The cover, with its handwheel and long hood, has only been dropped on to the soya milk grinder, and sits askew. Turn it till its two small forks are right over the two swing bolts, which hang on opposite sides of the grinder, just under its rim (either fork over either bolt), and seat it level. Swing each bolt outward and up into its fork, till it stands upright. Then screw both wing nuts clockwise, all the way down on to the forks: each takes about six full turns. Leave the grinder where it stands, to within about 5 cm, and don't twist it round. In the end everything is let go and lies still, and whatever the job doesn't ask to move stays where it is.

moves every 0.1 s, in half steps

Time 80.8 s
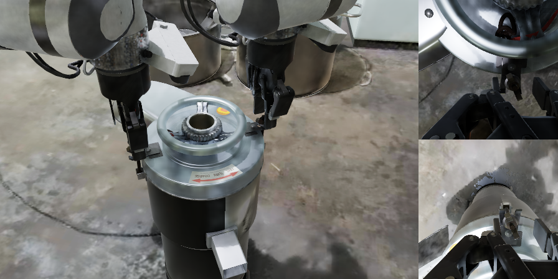C540 R522618398501600499533499405044e549460340 L466619380501600499532499405044e445459324

R493506505 L501496503
R493504505 L498496504
R493504505501498503468 L499496502502496501468
R494506503501496503468 L499496502502496501468
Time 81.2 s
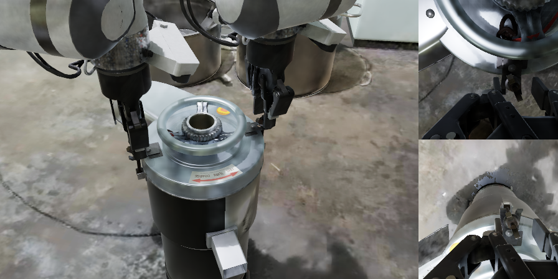C540 R522618399501600499533499406036e549460340 L466619381501600499533499406037e446459324

R494506503501498503471 L499496502502498501470
R495506504502498501481 L499496502502498501479
R496504503502528501490 L498498499502528501488
R499504497500558500500 L499498497500558500500
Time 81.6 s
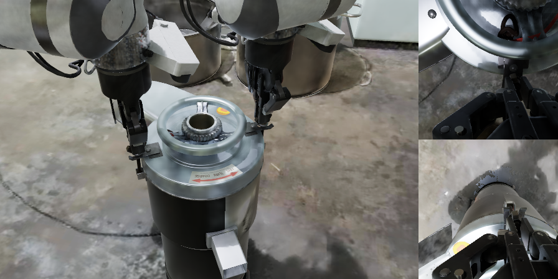C540 R521618399500600500529500404013e549460341 L466619381500600500529500404014e446459324

R499504497500600500500 L499498497500600500500
R497504496500628500500 L499498497500628500500
R498504495500646500500 L500498500500646500500
R498504495499652497500 L500498500500652500500
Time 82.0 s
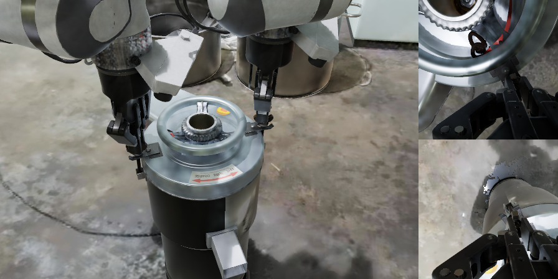C540 R521618400499600500470500405013e545460339 L466619381499600500470500405014e442459326

R497504494499656497500 L500498500499656497500
R498504492498658499500 L500498500499658497500
R498504492498658499500 L502498501499658497500
R496504491496658500500 L502498501501658498500
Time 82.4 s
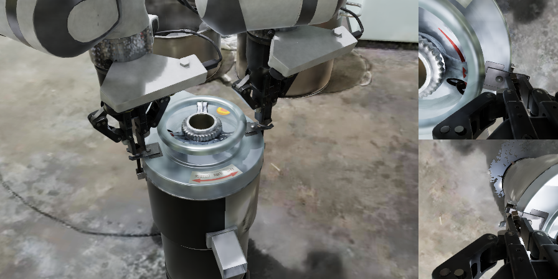C540 R521618400499600502412500453013e539461335 L466619381500600500412500453014e436459329

R496504491496658500500 L502498501500660500500
R494504490496660500500 L502500501500660500500
R492504489496660500500 L504500502498660499500
R492504489496658500500 L504500502497660501500
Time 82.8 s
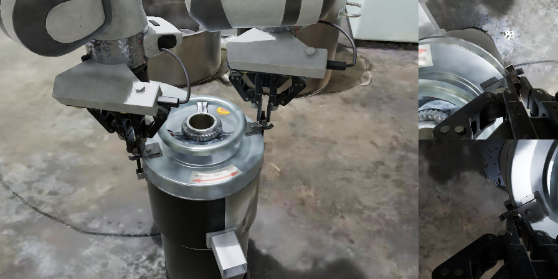C540 R522618400500600502405500530013e533462332 L466619381500600501405500530014e430460331

R490504490496650503500 L504500502497650501500
R490504490496642503500 L504500502499642502500
R490504490496616503500 L506500501499616502500
R487504491495594502500 L506500501499594502500
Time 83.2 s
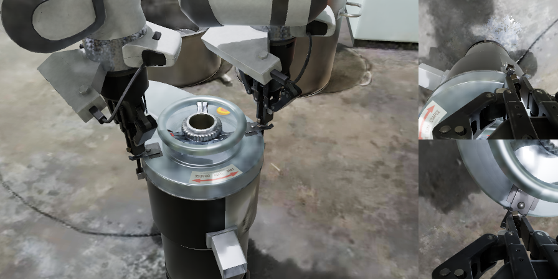C540 R522618400501600502443499582013e528463329 L466619381501600501443500582014e424460333

R487504491495560502500 L506500501499562502500
R487504491496536503500 L506500501499538502500
R487504491496520503500 L506500501499522502500
R489504492496514503500 L506500501499514502500
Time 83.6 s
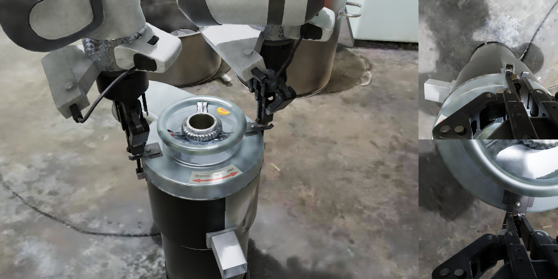C540 R522618400501600501457499590013e527463328 L466619381501600501458500591014e422461333

R489504492497510501500 L506500501499510502500
R487504491497510501500 L506500501499508502500
R487504491497510501500 L506500501
R489504492496508503500 L506500501
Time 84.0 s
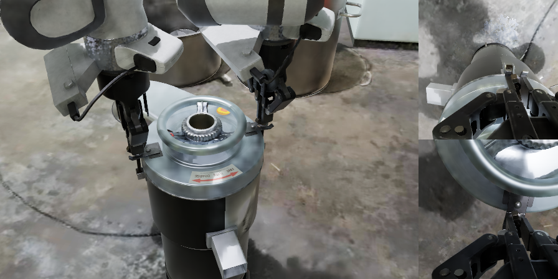C540 R522618400501600502458499591013e527463328 L466619381500600500461500592014e422461333

R492478493496492503532 L503472499500484500530
R497450496496474503532 L499446497500466500530
R498450495495430502529 L496446498500422500529
R494456490495394502520 L481456497500384504520
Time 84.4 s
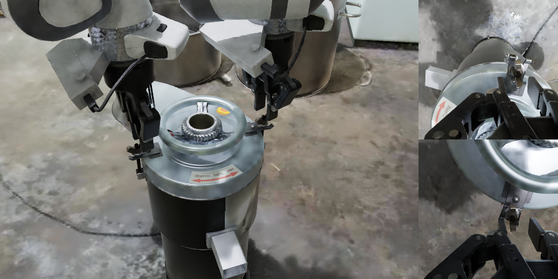C540 R523615402503600502440500580037e528462327 L469615382503600500444502583037e422460332

R493466483494368503512 L473468492499358506511
R496476477493358505500 L473478487499346506500
R498480478493352505500 L477482488500342504500
R499480481495350504500 L479482493503340504500
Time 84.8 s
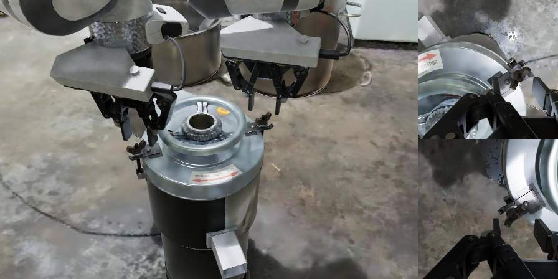C540 R522614402502600500402502519044e533460330 L468615381501600498403501524044e427458329

R498478483497348505500 L480482496505338503500
R498478483497348505500 L480480498505338503500
R498478483498348504500 L486478501506338501500
R500480484500348504500 L487478502506338501500
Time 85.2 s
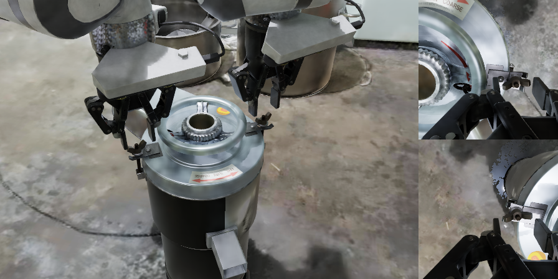C540 R522614401502600500417501444044e540459334 L467615380500600497415498448043e434457326

R500480484500348504500 L486478501506336501500
R502480483498348504500 L486478504508336502500
R504480484499346502500 L485478503508336502500
R503480486501346503500 L485478503508338502500
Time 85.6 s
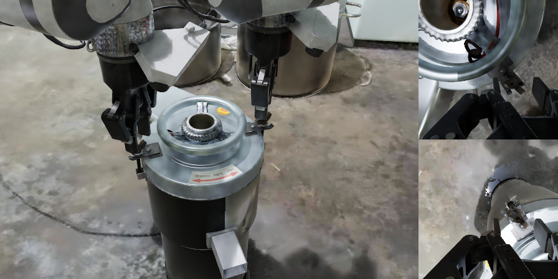C540 R521614401501600500483500402044e546459337 L467615380499600497478497402043e440457324

R500508487501376503500 L487506502507366499500
R497538485501406503500 L489536503507396499500
R500536484499444502500 L488534505507434499500
R499528486500470500500 L482526508506460501500
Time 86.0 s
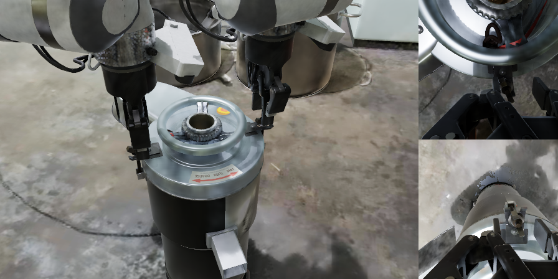C540 R521618400500600500529500404044e549460340 L468619379500600497525497403043e445458324

R500512491500486500500 L481510514506474501500
R499500497502492501500 L483496518507482499500
R498494499502496501468 L487490520507486499468
R498494499502496501468 L486490517507486499468
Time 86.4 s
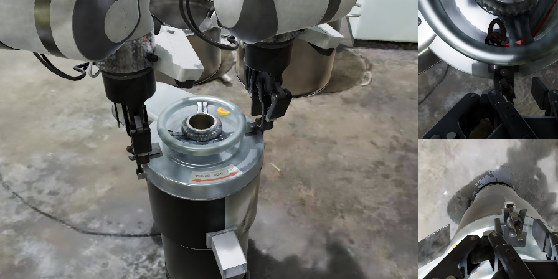C540 R521619399500600500534500406037e549461342 L468620379500600497530497404037e446459325

R501494498500498500471 L486490517507488499470
R501494498500498500480 L488492509504490500479
R502494496500528500489 L492494502504524500488
R502494496500558500500 L497496496502556501500
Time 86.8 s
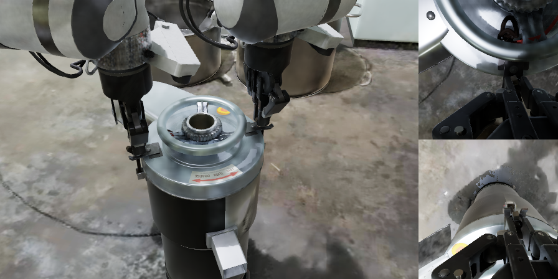C540 R521619399500600500530500404014e548461341 L467620381500600499529499404014e446459325

R502494496500600500500 L497496496502598501500
R500494496500628500500 L496496498500626500500
R500494496498646499500 L496496498501644498490
R501494494498654499500 L496496498499652497490
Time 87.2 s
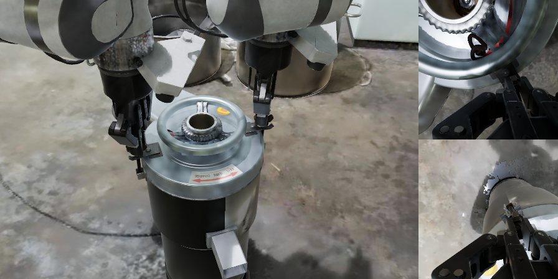C540 R521619400499600501470500405014e545461340 L467620381499600499470499405014e443459326

R499494493498656499500 L497496501501656498490
R499494490498658499500 L497496501502658496490
R499494490496658498500 L498496504502658496490
R497494489496658500500 L498496504502658496490
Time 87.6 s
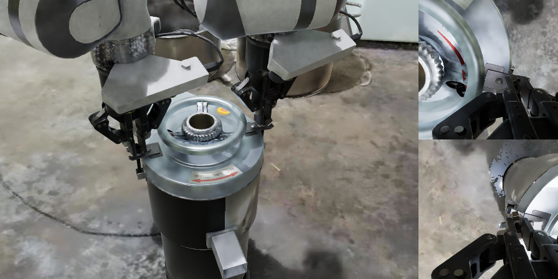C540 R521619400500600502412501453014e538462336 L466620380499600499411499454014e436459329

R496496486496658500500 L500496504501658498490
R494496485495660502500 L502496505501658498490
R493496487495660502500 L502496505501658498490
R492496486495660502500 L504496505498658499490
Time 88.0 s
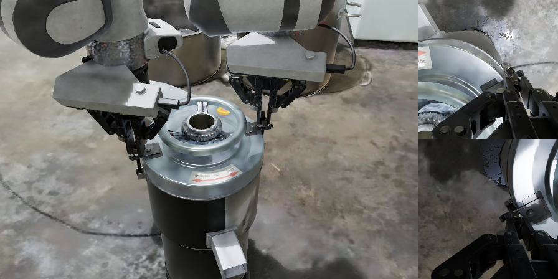C540 R522619401501600502405500530014e532463333 L466620380500600501405500530014e430460331

R490496485494650503500 L504496505500650500490
R487496486496642503500 L506496506499642502490
R487496486496616503500 L507496504499616502490
R486496488496592503500 L507496504499594502490
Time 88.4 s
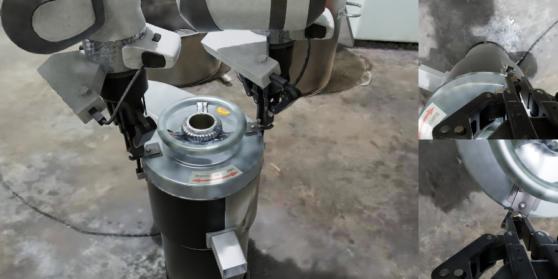C540 R522619400502600502443499582014e528464329 L465620381501600500442500582014e424460333

R490468490495544504530 L504470502499544502530
R495442493495502504530 L503442499499504502530
R495442493495446504527 L501442498499446502529
R494452490494400503519 L490452497500402504521
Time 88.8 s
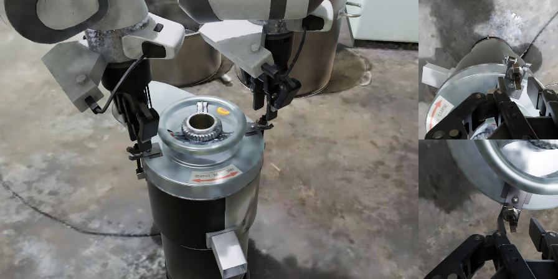C540 R522615402502600503439499579038e528462327 L468616382503600500439502579035e422459332

R496468482494372503510 L480466491499372506512
R498480478492358502500 L482478488498358508500
R499486481494352503500 L486484488499352506500
R498486487496350503500 L491484491500350504500
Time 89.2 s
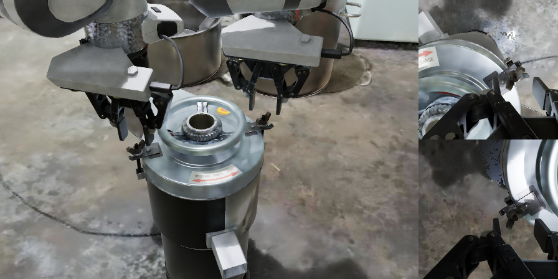C540 R522614401502600500402502519044e534460329 L466614381501600499402501520043e428457328

R497486489498348504500 L492484493501348503500
R497486489498348504500 L491484495502348501500
R497486489498348504500 L491484495504346502500
R499486490498348504500 L491484495504346502500
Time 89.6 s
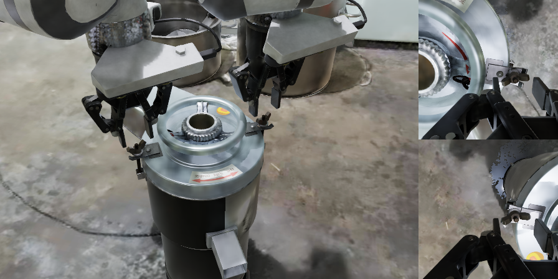C540 R522614400501600500417501444044e540458333 L466614381500600499417500444043e434456326

R500486491499348502500 L492484493504346502500
R500486491501348503500 L495484493502348501500
R500488491501346503500 L495484493502348501500
R501488489499346502500 L495484493502348501500
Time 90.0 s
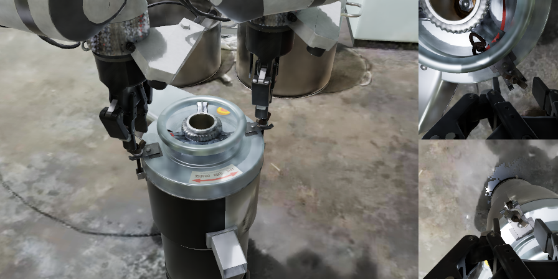C540 R522613400500600500483500401044e546458336 L466614381500600500482500402043e440456323

R501500489499386502500 L495498493502386501500
R500510491499426502500 L498508492500426500500
R499518490500458500500 L498516492500456500500
R496522491500474500500 L493520496500472500500
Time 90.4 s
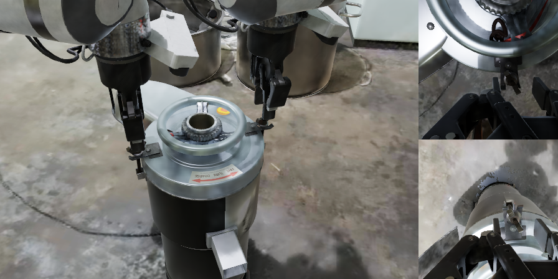C540 R522614400500600500523500403044e550458338 L467615381500600500523500403043e444456321

R496526491500482500500 L494524499500480500500
R497528494500486500500 L496524500500484500500
R499528497500486500500 L499524502502486501500
R500526500500488500500 L503522504502490501500
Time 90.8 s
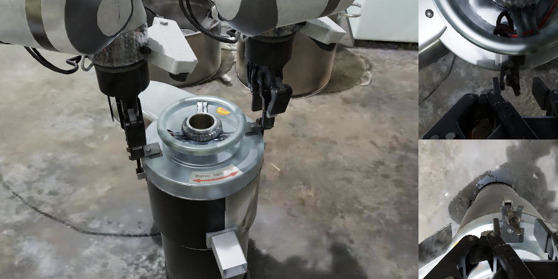C540 R521617399500600500531500405044e549459340 L466618380500600499531500405043e445458323

R500518500500492500500 L503514504502492501500
R499510502 L502508505
R498506504 L501502507
R496504503 L499500506
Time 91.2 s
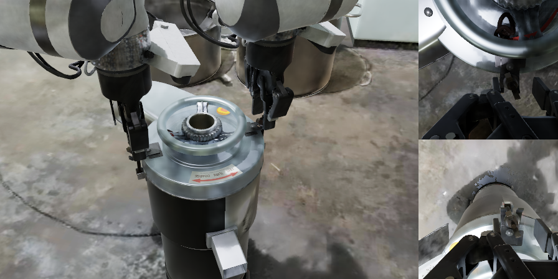C540 R522618399500600500534500406044e549460341 L466619380500600500533500406043e446459324

R496504503500498500468 L499502506501498498468
R498504504500498500468 L500502504500498500468
R498504504500498500471 L500502504500498500470
R498504504500500500480 L500502504500500500480
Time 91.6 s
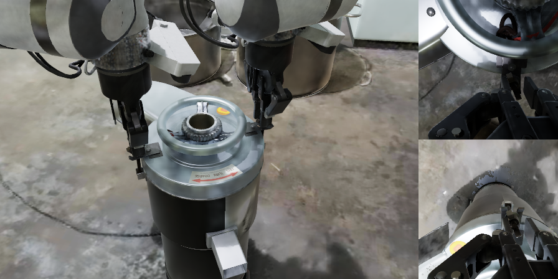C540 R521618399500600500534500406018e549460341 L466619381500600500534500406019e446459324

R498504504500500500489 L499502502500500500488
R501504498 L501502498
R502504496 L501502498
R502504496
R502504496
R502504496
R502504496498530499500 L501502498500528500500
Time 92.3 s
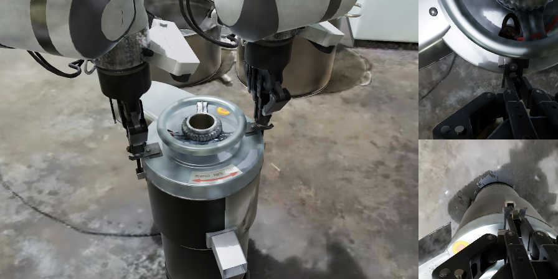C540 R521618399500600500534501406013e549460341 L466619381500600500533500406013e446459324

R502504496498558499500 L501502498500558500500
R500504496498598499500 L501502498500598500500
R500504496498628499500 L501502498500628500500
R500504496498646499500 L501502498498646499500
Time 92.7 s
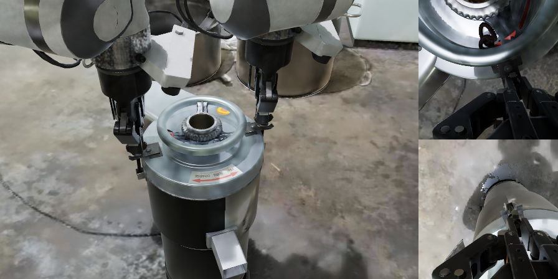C540 R521618400499600500489500401013e546460340 L466619381499600500488500401013e444459325

R499504493498654499500 L501502498498654499500
R499504493498656499500 L501502498499656497500
R499504490498658499500 L503502499501658498500
R497504489496658498500 L503504499501658498500
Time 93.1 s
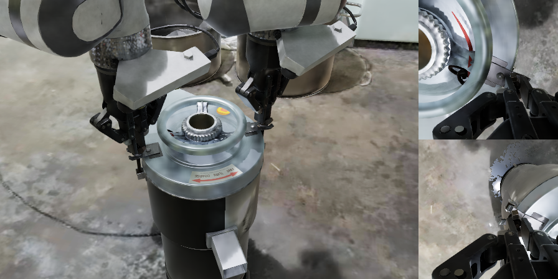C540 R521618400499600502422501437013e540461337 L466619381499600500422500437013e437459328

R497504489496658500500 L503504499500658500500
R495504488496658500500 L503504499500658500500
R493504487496658500500 L503504499498658499500
R492504486495658502500 L503504499498658499500
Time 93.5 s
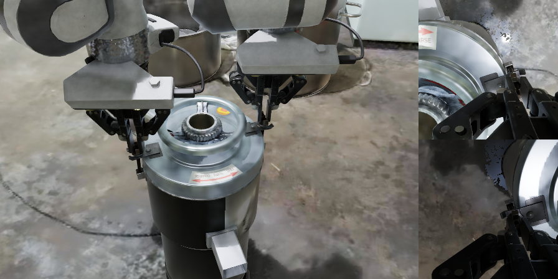C540 R522618401500600502401500510013e534462333 L466619381500600501401500511013e431459330

R492504486495660502500 L504504500497658501500
R490504485495650502500 L504504500499650502500
R489504487495642502500 L504504500498642504500
R487504486495616502500 L504504500498616504500
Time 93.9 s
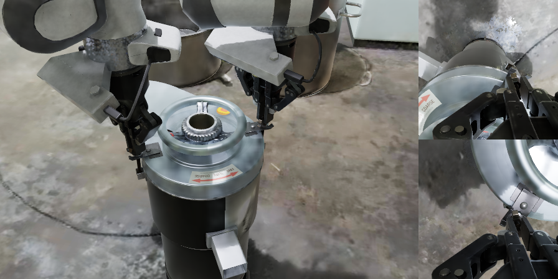C540 R522618400501600502433499574013e529463330 L466619381501600501433500574013e425460332

R486504488496594503500 L504504500498594504500
R490478490496544503532 L501476498499544502530
R495450493496504503532 L497450496497504501531
R495452493495446502529 L496450495499446502529
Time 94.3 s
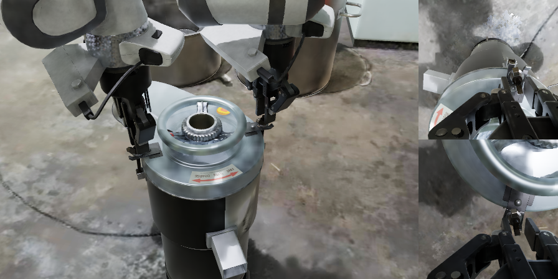C540 R523617401502600502448499585028e527463328 L468617382503600500447501585028e422460332

R494456490495402502520 L485458494497404505520
R493466483494372503512 L478470490498372508512
R497476480493358505500 L481478485498358508500
R498480478493352505500 L485480485498352508500
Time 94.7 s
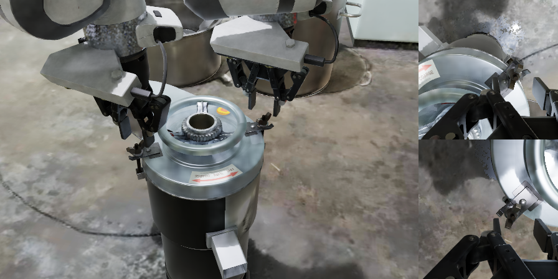C540 R522615401503600501407502538044e531461329 L467615382502600499408502538044e426458329

R499480481495350504500 L491480488500350504500
R498480483497348505500 L489480492501348503500
R496480482498348504500 L489480492503348504500
R498480483498348504500 L490480492503348504500
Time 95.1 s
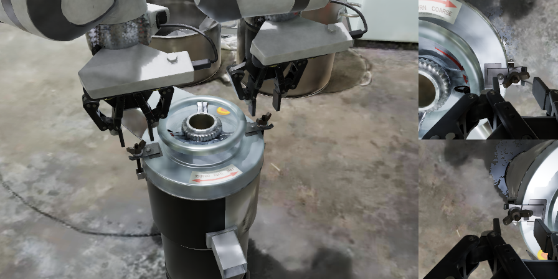C540 R522615401502600500408502461044e538460333 L466615381501600499408500461044e433457327

R500478484498348504500 L493480492503348504500
R500478484498348504500 L493480492502346501500
R501478485498348504500 L493482492502346501500
R503480486500348504500 L493482492502346501500
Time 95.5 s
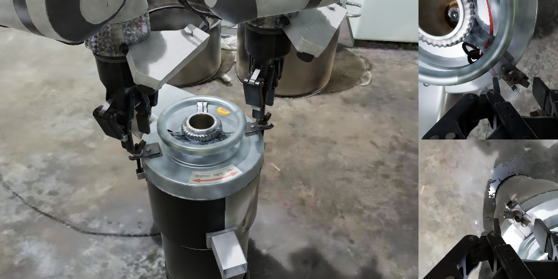C540 R521614401501600500464500407044e544459336 L466615382500600499463499407044e439456324

R503480486501348503500 L493482492502348501500
R503494486501386503500 L497496489502386501500
R501504485501424503500 L498506487502426501500
R500512484500456500500 L497514489500456500500
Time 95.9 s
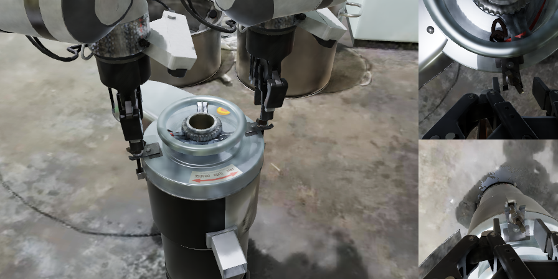C540 R522615401500600500519500402044e549459339 L467615381500600500519500402044e444457322

R499518486500472500500 L495520493500472500500
R498520487500480500500 L495522497502480501500
R499522490500484500500 L496522498502484501500
R501520494502486501500 L500522500502486501500
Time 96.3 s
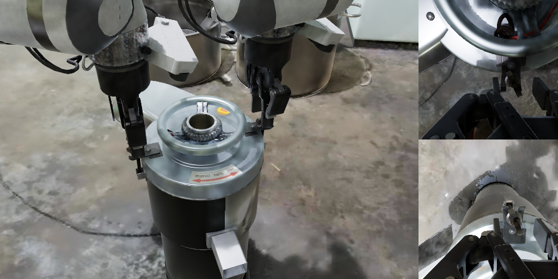C540 R521618399500600500530500405044e549460340 L466618381500600500530500405044e445458323

R502514496502490501500 L502516501500490500500
R501506498 L501508503500494500500
hold
R501496498
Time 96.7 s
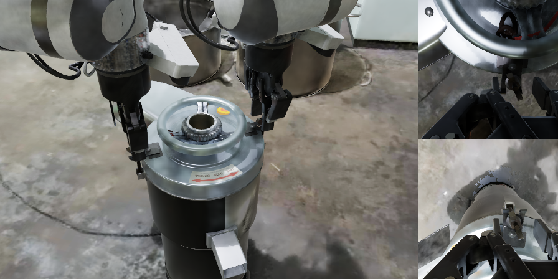C540 R521619399500600500533500406044e549461342 L466620381500600500533500405044e446459324

R501494498 L502498501500496500500
R501496498500498500468 L502498501500496500468
R501496498500498500468 L500498500500498500468
R501496498500498500471 L500498500500498500470
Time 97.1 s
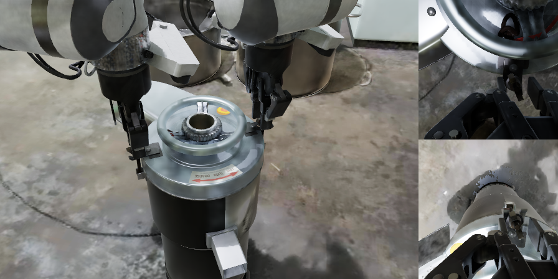C540 R521619399500600500534500406027e549461342 L466619381500600500534500406028e446459324

R501496498500500500481 L501498498500500500479
R501496498500528500490 L501498498500528500488
R500496496498558499500 L502498496500558500500
R500496496498600499500 L501498498500600500500
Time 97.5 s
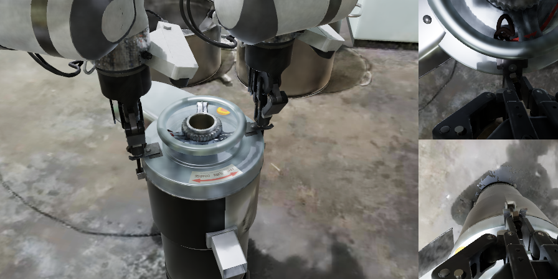C540 R521619400499600500520500402014e548461341 L466619381500600500520500402014e446459325

R500496496498628499500 L501500498500628500500
R499496493498646499500 L501500498500646500500
R499496493498652499500 L501500498501654498500
R500496491498656499500 L501500498499656497500
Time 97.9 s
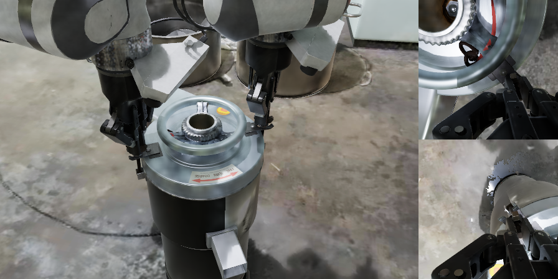C540 R521619400499600501452501412014e543461339 L466619381499600500452499412014e441459327

R499496490496658498500 L503500499499658497500
R497496489496658498500 L503500499499658497500
R496496486496658500500 L503500499501660498500
R496496486496658500500 L503500499501660498500
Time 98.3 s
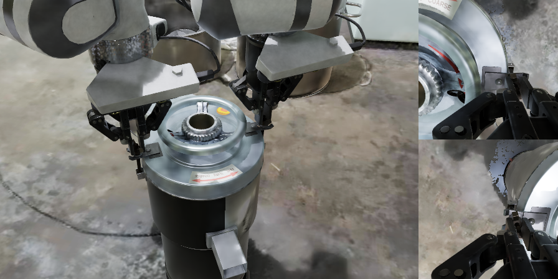C540 R522619401500600502404501471014e536462335 L466619381500600500404500472014e435459330

R494498485495658502500 L503500499498660499500
R493498485495658502500 L504500500498658499500
R492498486494658503500 L504500500497658501500
R490498485494650503500 L504500500499650502500
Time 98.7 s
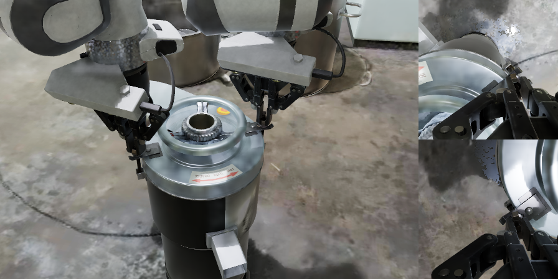C540 R522619401501600502412500547014e531463332 L466619381500600501412500547014e428460332

R487498486496642503500 L504500500499642502500
R487498486496616503500 L504500500499616502500
R484498487496594503500 L504500500499594502500
R486498488496560503500 L505500498499562502500
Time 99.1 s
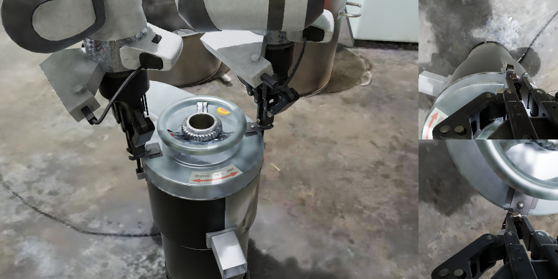C540 R523619400502600502450499587014e527464329 L466619381501600501449500586014e424461333

R486498488494536503500 L505500498499538502500
R485498490494520503500 L505500498499522502500
R485498490494512503500 L505500498499514502500
R485498490495510504500 L505500498499512502500
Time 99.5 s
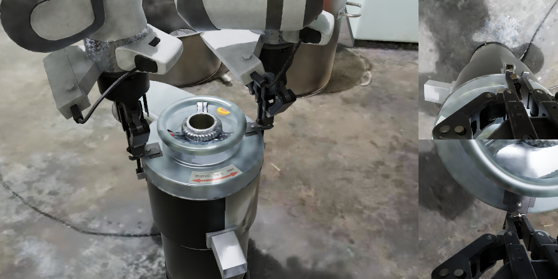C540 R523619400502600502458499591014e526464328 L466619381500600501459500591014e423461333

R485498490495508504500 L505500498499508502500
R485498490496506503500 L505500498
R483498489 L505500498
R485498490 L505500498
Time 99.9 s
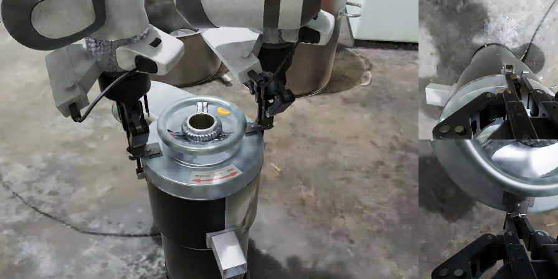C540 R523619400501600501461500592014e525465328 L466619381499600500461499592014e422461334

R489470492496484503530 L501474498498484499530
R495444493496466503530 L497446496499466497530
R497444496498422504527 L496448495500422500528
R504452500501386503519 L480456496501384503520
